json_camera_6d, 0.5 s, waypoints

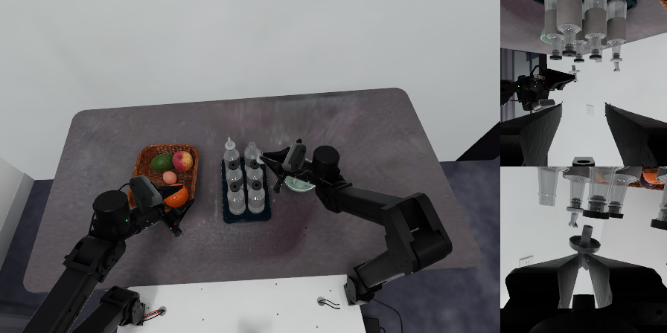R 41 -27 849, -88 -32 35, -44 83 -35, 10. L -166 73 740, 70 -37 61, -68 -63 38, 50. Camera 920, -1 -51 -86
{"right": {"position": [0.041, -0.027, 0.849], "rotation": [0.175, 0.459, 0.871, -0.438, 0.829, -0.349], "gripper": 0.010}, "left": {"position": [-0.166, 0.073, 0.740], "rotation": [-0.242, 0.682, 0.691, -0.677, -0.629, 0.384], "gripper": 0.050}}

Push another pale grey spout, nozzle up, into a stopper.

{"right": {"position": [0.021, -0.034, 0.838], "rotation": [-0.030, 0.496, 0.868, -0.355, 0.807, -0.472], "gripper": 0.000}, "left": {"position": [-0.165, 0.074, 0.740], "rotation": [-0.241, 0.682, 0.690, -0.677, -0.628, 0.384], "gripper": 0.050}}
